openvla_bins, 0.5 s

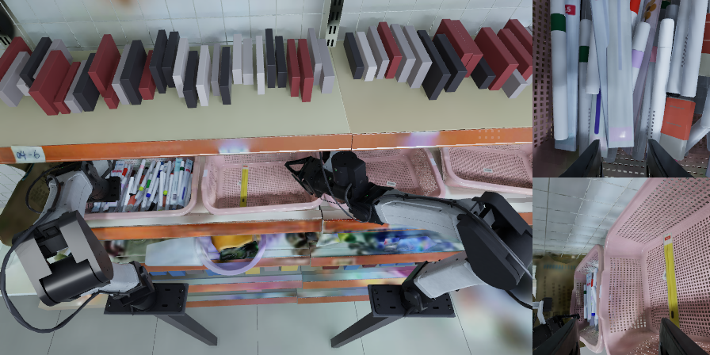R 74 -22 849, -72 -31 62, 42 52 74, 47. L -457 45 897, -18 19 97, 98 -1 19, 28. Camera 867, -1 -55 -84

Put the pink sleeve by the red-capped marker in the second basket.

128 128 128 128 128 128 120 128 128 128 128 127 128 73
